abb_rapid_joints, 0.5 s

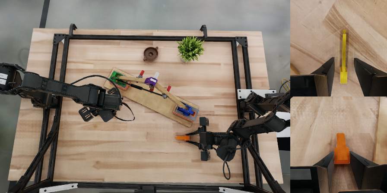R joints 50 103 17 42 41 32, -156 -188 14, 1 86 -52, 100 -1 0, 24. L joints -4 94 50 -46 0 49, -19 212 25, 1 0 -100, -60 80 0, 30. Camera -170 12 913, 23 1 -97, 2 -100 0
T_ROB_R: MoveAbsJ [50.3,102.9,17.1,41.8,41.2,32.3], vmax, fine, tool0;
T_ROB_R: g_MoveTo 24.0;
T_ROB_L: MoveAbsJ [-4.4,94.2,50.1,-45.8,0.1,48.9], vmax, fine, tool0;
T_ROB_L: g_MoveTo 30.5;

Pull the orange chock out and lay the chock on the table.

T_ROB_R: MoveAbsJ [50.8,103.1,16.8,42.2,41.5,32.7], vmax, fine, tool0;
T_ROB_R: g_MoveTo 39.4;
T_ROB_L: MoveAbsJ [-4.3,96.0,48.9,-43.0,0.2,48.9], vmax, fine, tool0;
T_ROB_L: g_MoveTo 0.0;
